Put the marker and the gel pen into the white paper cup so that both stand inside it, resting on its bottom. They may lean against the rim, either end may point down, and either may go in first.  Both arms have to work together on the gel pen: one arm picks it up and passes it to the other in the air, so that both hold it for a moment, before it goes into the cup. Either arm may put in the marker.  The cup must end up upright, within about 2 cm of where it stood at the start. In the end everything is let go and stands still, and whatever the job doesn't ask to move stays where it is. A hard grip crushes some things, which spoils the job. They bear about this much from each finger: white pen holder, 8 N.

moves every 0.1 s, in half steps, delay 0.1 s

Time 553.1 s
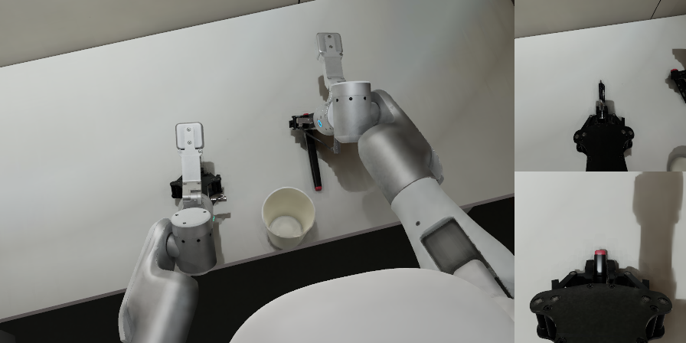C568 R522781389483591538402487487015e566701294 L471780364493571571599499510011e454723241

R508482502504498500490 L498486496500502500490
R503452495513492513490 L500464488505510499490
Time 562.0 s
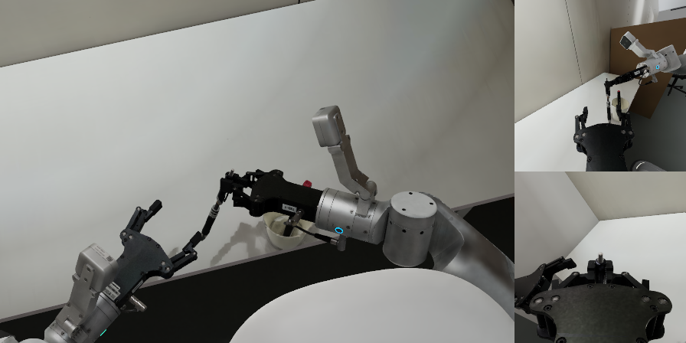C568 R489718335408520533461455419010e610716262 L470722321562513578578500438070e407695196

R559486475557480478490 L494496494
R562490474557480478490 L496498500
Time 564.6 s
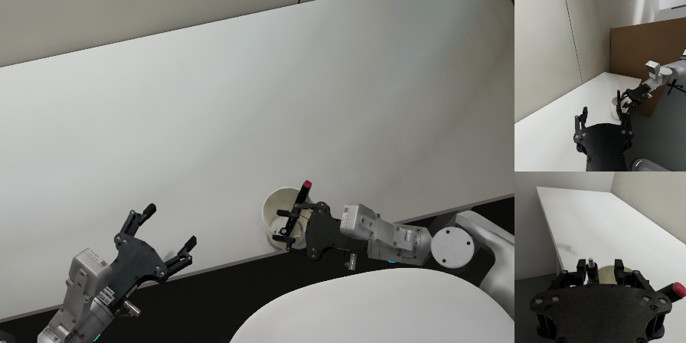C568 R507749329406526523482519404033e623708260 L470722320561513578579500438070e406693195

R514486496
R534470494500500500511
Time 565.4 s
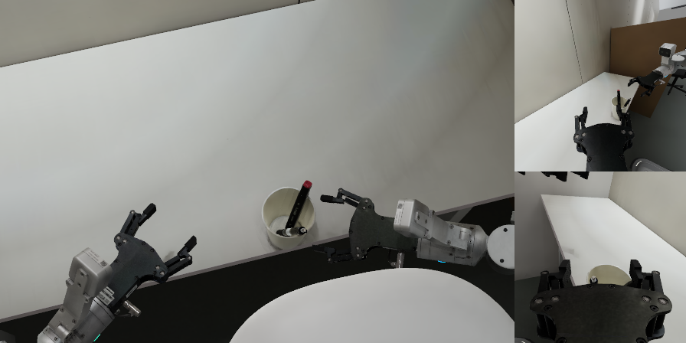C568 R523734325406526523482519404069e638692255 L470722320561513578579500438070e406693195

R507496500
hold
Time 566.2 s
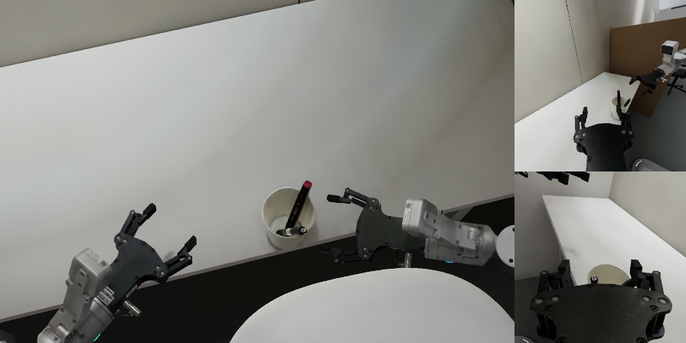C568 R524733325406526523482519404069e639691255 L470722320561513578579500438070e406693195

hold
hold
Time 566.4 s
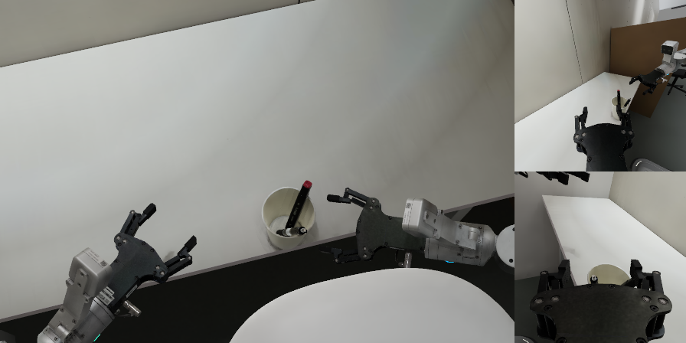C568 R524733325406526523482519404069e639691255 L470722320561513578579500438070e406693195

hold
hold
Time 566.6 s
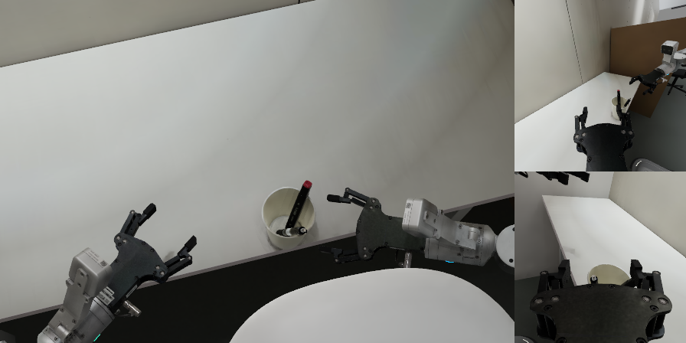C568 R524733325406526523482519404069e639691255 L470722320561513578579500438070e406693195

hold
hold
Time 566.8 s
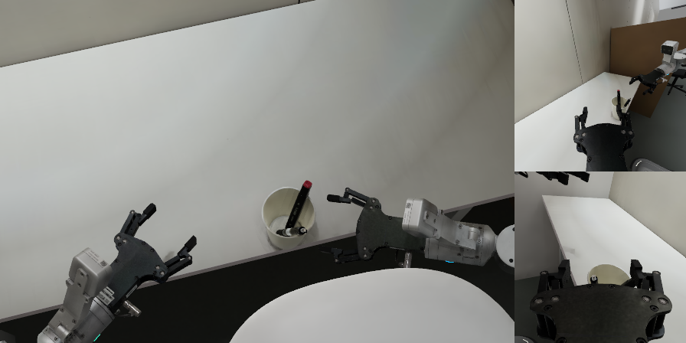C568 R524733325406526523482519404069e639691255 L470722320561513578579500438070e406693195

done
